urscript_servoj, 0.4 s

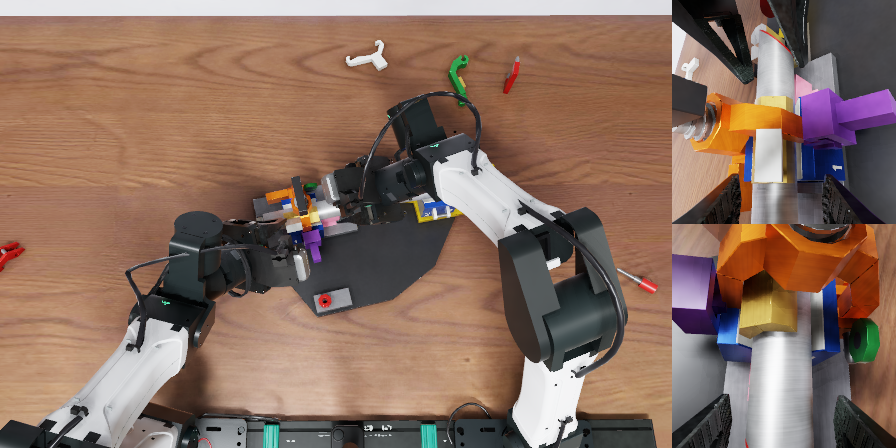R joints 22 118 78 -32 -44 -79, 359 14 71, -4 72 -69, 96 23 18, 50. L joints -14 72 23 11 25 67, 299 105 102, 59 -58 -56, -76 -17 -63, 40. Camera 41 24 908, 32 0 -95, 0 -100 0
servoj([0.3758, 2.0527, 1.3581, -0.5604, -0.7660, -1.3850]) # right
rq_move(120) # right
servoj([-0.2401, 1.2623, 0.4049, 0.1923, 0.4345, 1.1692]) # left
rq_move(148) # left

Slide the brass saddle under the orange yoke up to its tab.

servoj([0.3759, 2.0572, 1.3587, -0.5616, -0.7659, -1.3872]) # right
servoj([-0.2290, 1.2430, 0.3941, 0.1794, 0.4381, 1.1842]) # left
rq_move(149) # left
